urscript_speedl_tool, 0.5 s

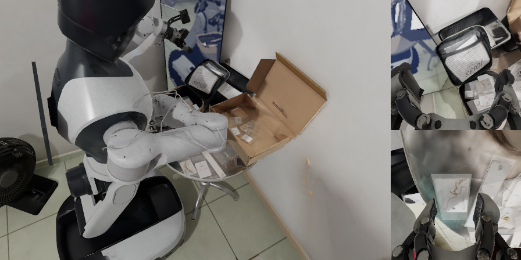R -151 1009 700, -1 100 3, 97 0 26, 63. L -29 712 1066, 80 58 16, 20 -1 -98, 120. Camera 1032, 0 80 60, 100 0 0

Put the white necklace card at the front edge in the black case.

speedl(in_tool([-0.009, -0.009, 0.015, 0.00, 0.00, -0.02]), a=5) # right
rq_move(119) # right
speedl(in_tool([0.000, 0.000, 0.000, 0.00, 0.00, 0.00]), a=5) # left
rq_move(0) # left
